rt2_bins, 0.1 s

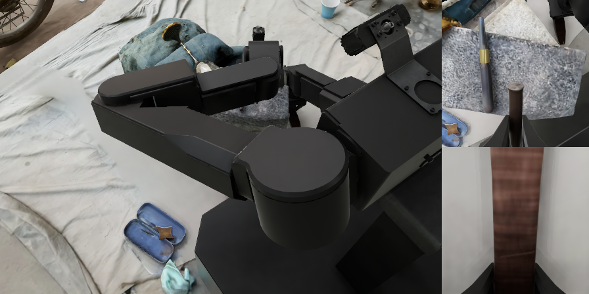R 417 -254 25, -4 0 -100, -40 -92 2, 31. L 332 -15 391, 24 -19 -95, -57 -82 2, 10. Camera -128 414 1155, 42 -30 -86, -58 -82 0

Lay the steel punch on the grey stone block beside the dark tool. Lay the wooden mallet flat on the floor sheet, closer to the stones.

0 128 128 127 128 128 128 210 128 123 121 129 129 129 255
